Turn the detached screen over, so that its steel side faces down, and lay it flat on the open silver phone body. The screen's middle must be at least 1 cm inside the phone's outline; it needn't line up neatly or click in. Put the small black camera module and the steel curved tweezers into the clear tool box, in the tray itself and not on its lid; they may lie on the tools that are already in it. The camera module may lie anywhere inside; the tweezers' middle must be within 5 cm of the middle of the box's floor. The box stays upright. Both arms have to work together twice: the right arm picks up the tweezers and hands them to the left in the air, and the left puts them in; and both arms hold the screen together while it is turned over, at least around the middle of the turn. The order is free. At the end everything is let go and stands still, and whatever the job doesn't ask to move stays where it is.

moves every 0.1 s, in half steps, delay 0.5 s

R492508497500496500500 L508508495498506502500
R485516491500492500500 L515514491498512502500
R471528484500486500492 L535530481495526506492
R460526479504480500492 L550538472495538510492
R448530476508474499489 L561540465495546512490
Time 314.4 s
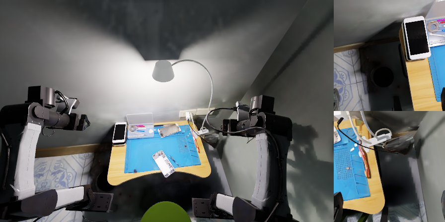C552 R579637330502588548600500496098 L402638335503589546600499495098

R442536475510472499493 L559542465497548512494
R436542475510468501489 L557542467497550512491
R436544477510468501493 L555544467497550512494
R436542479510468501489 L557544467495550514491
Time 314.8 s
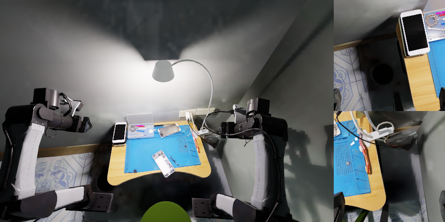C552 R577642328500590544600500499093 L405642333505590542599500488093

R436544479510468503492 L557546467495550514494
R436544479510468503489 L555546467497548514491
R436544479508468503493 L553546467497548512494
R434544480508468503489 L553546467497548512491
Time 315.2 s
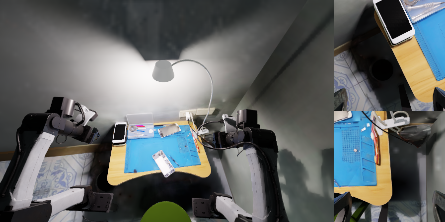C552 R568651322495590544599500513079 L416651328511593536593503463082

R434544481508470503492 L556544469495548512494
R436546479508470505489 L556546469495548512491
R438544479508472505493 L556548469495546510494
R438544481508474505489 L554554469493546513491
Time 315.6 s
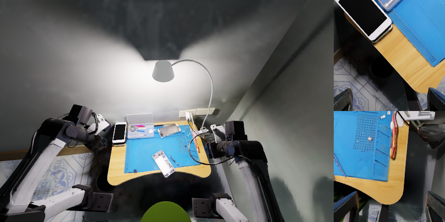C552 R559661317487590542596500529065 L426660322514595527579506439071

R436546481508476505492 L556556469491546513494
R438548483508478505489 L556554469491548513491
R441548485508480505493 L556554469491548513494
R444550497508484505491 L554556469491548513491
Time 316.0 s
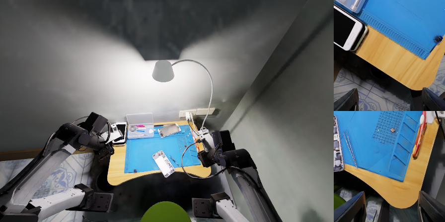C552 R549670312480590539589500546051 L436667317515597521560508421060

R444552507508488505494 L554558469491548513494
R452554520508492505493 L550564472493546511490
R456552528508496505500 L544566474493544511493
R465536531509500507500 L530554479495534508500
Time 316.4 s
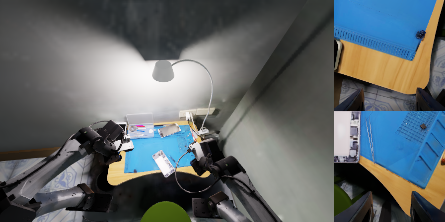C552 R539681306473590535579500561037 L446676311513598512538506408049

R468522531511502509500 L521550486495526506493
R472512530511502509500 L511544491496520504493
R478512524509502507500 L505542492496518504500
R482510520506502505500 L505538492496516504500
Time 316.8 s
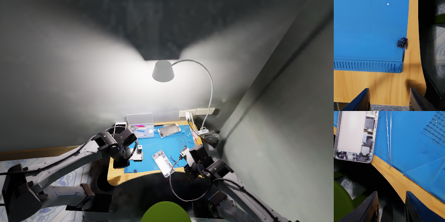C552 R531692304470590531573501569027 L455686306509599505513503401037

R485508515504502504500 L503530492496512502500
R487506513 L503526492496510502500
R489506513 L501522490496510504500
R491508511 L501522490494510504500
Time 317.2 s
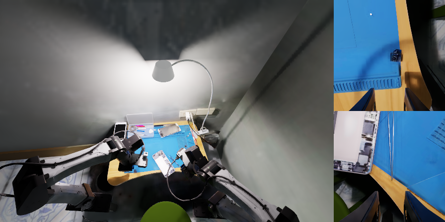C552 R528698307468589533572500569026 L459694305507600502500502400029

R491508509 L499522488494510504500
R491508507 L495522488494508504500
R493504507 L495516486494506504500
R494502504 L495512488494506504500
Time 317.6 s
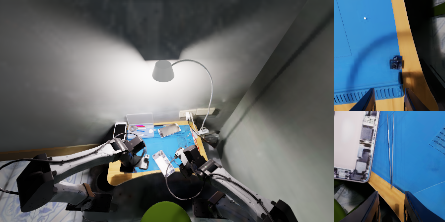C552 R526700309468588534572500569026 L460699305507600502496502400029

R496500504 L495508488494504504500
R496500502 L493506487494504504500
L493506487494504504500
L491506487494504504500
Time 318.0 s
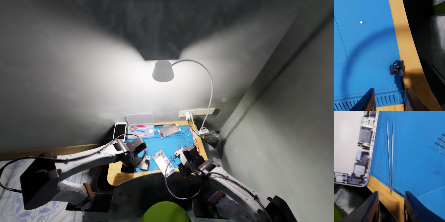C552 R526701310468588534572500569026 L461701305506600501493502400029

L491504487494502504500
L491504489494502504500
L493502491
L495502492
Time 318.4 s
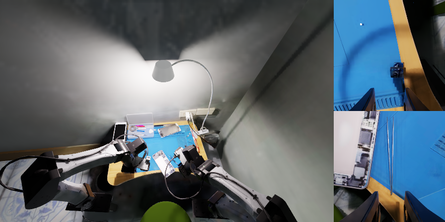C552 R525702310467588534572500569026 L461702305507600501492502400029

L498500496
hold
hold
hold
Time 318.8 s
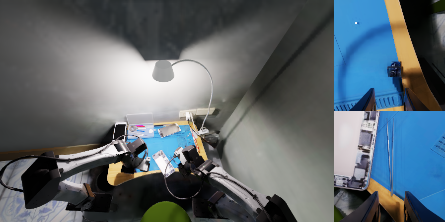C552 R525702310467588535573500569026 L461702304505600500490501400029

hold
hold
R495512506 L502512502500498500500
R489526511500498500500 L502524500500496500500
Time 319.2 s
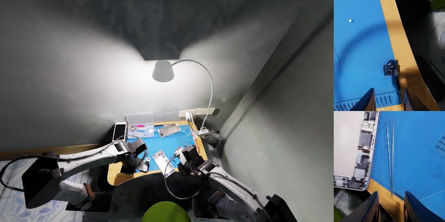C552 R525702310467588535573500569026 L460703303504600499490499401029

R491524511 L502522500
R487520515 L506524501
R484512519506498503500 L511520507504494496500
R484514519504496504500 L511522507506494496500
R487514515504496504500 L508522505504494496500
R487510515504496504500 L509518507504494496500
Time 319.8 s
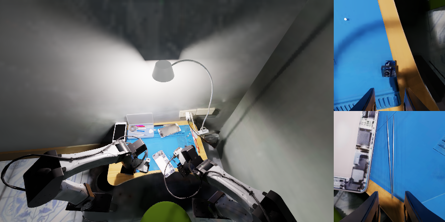C552 R525705310468589533573500569026 L459705303503600497490498401029

R491504513504498504500 L509512509504494496500
R491504513504498502495 L509512507504492496500
R491506511504498502495 L509514507504492496500
R491510511 L506516505504492496500
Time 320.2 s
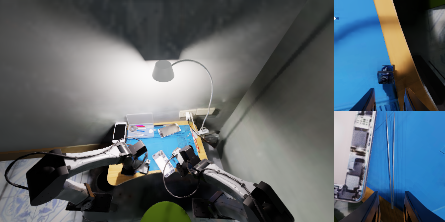C552 R523708312468589533573500569026 L459708302502600497490497401029

R493506509 L506512505504494496500
R495502506 L508506505504494496500
R496498504 L509502507504496496500
R498498502 L509502507504496498500
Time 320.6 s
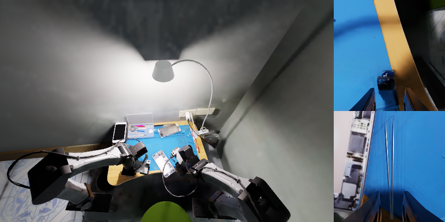C552 R522710313467588534573500569023 L460710302503600497491498400029

L506502505
L506502505
R498498502500496500479 L504500506502496498471
R498498502500498500479 L502500504502496498471
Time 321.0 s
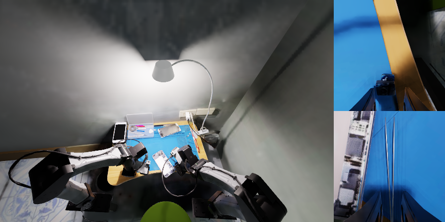C552 R521711314467588534572500569022 L460711302503600498492498400029

R500498502500498500493 L500500502502498500486
L500500502500498500486
L498500502500500500486
hold
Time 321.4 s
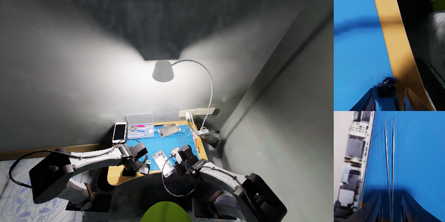C552 R521711314467588535572500569014 L460712302504600498492499400022

hold
hold
hold
hold
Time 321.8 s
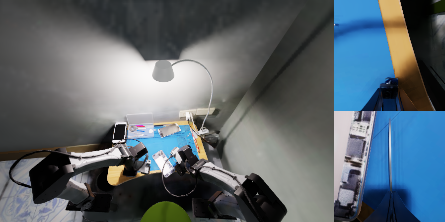C552 R521711314467588535572499570001 L461712303505600499494499400015

L500484500505500494490
L500466500509500489490
L503438510518500478490
L508414521526500472490
L506424520522500476490
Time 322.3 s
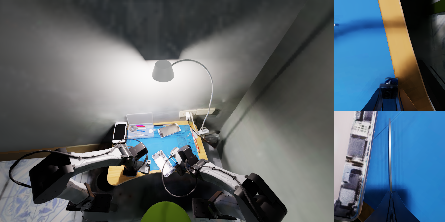C552 R521711314466588534571500570001 L461712303505600499494499400016

L502450542515498487490
L501472562510498495490
L507474582510498497490
L520472593512500497490
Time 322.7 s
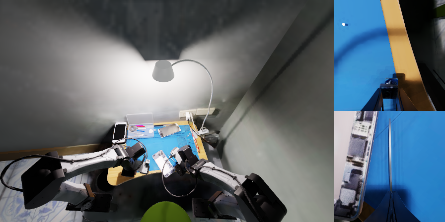C552 R521711314466588534571500570001 L461707303512599504494505400016

L524472596512500497490
L522476596512500499490
L520478599512500499490
L521476601512500499490
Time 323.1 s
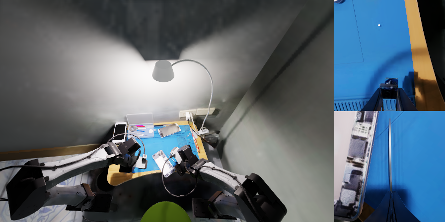C552 R521711314466588534571500570001 L461700309518598511497512401016

L521478601512500499490
L519478601512500499490
L516480599512500501490
L514480599512498501490
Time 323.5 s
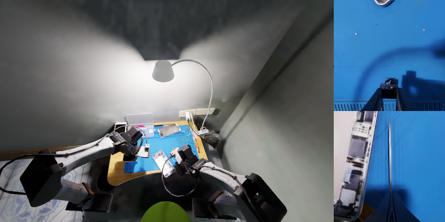C552 R521711314466588534571500570001 L463698323517597514500514401015

L514482597510498501490
L512486595510498501490
L512490591508498501490
L515502587510498501490
